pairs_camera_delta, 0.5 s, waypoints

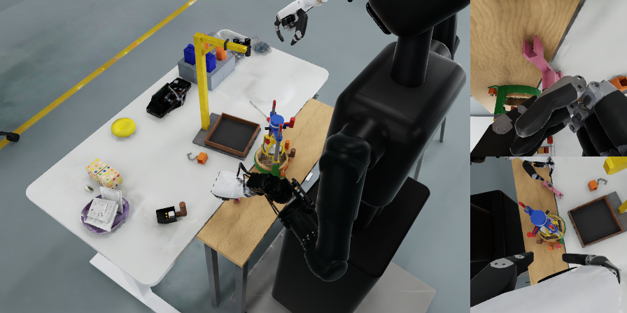R 156 -346 1184, -22 89 40, -69 -43 58, 32, tips -15 117 192, -16 176 201, -26 128 150, -48 134 143, -69 139 137. L -4 88 1297, 21 -9 97, -94 -28 18, 25, tips 57 132 191, 60 180 201, 60 135 146, 80 139 136, 101 145 128. Camera 1143, 0 -62 -78

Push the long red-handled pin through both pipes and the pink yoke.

R: position x=+0 y=+0 z=+0 rotation rx=+0.0 ry=+0.1 rz=+0.0 grip=+4 thumb thumb_x=+0 thumb_y=+1 thumb_z=+0 index index_x=+0 index_y=-1 index_z=+0 | L: position x=-8 y=+2 z=-13 rotation rx=+0.8 ry=+3.3 rz=+2.1 grip=+5 thumb thumb_x=+0 thumb_y=+1 thumb_z=+0 index index_x=+0 index_y=-1 index_z=+0
